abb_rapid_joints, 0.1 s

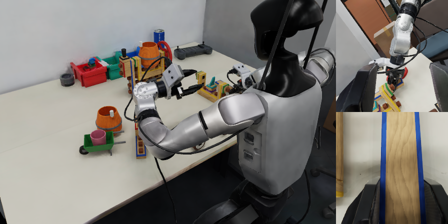R joints -46 -83 62 -15 106 13 -34, 329 -243 32, 69 -3 -72, -6 -100 -1, 31. L joints -44 55 -33 8 -61 -33 -79, 238 56 225, -25 -96 9, -83 17 -53, 45. Camera -325 574 625, 67 -49 -57, -59 -81 0
T_ROB_R: MoveAbsJ [-45.9,-83.4,62.3,-15.4,105.8,12.5,-34.4], vmax, fine, tool0;
T_ROB_R: g_MoveTo 31.0;
T_ROB_L: MoveAbsJ [-43.5,55.5,-32.8,7.7,-61.1,-33.4,-79.1], vmax, fine, tool0;
T_ROB_L: g_MoveTo 44.8;

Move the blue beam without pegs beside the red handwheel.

T_ROB_R: MoveAbsJ [-44.0,-80.1,63.4,-12.1,102.3,10.3,-33.1], vmax, fine, tool0;
T_ROB_R: g_MoveTo 0.0;
T_ROB_L: g_MoveTo 45.0;
